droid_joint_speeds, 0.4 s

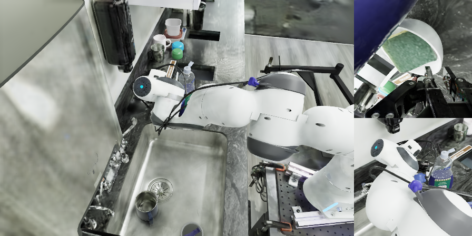R joints 21 64 -51 -82 2 139 44, 702 -334 229, -2 -69 -72, 79 44 -44, 21. Camera 474 472 992, 13 -65 -74, -98 -19 0

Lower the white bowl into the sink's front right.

[-0.06, 0.11, 0.02, 0.07, 0.00, 0.05, 0.04, 0.75]
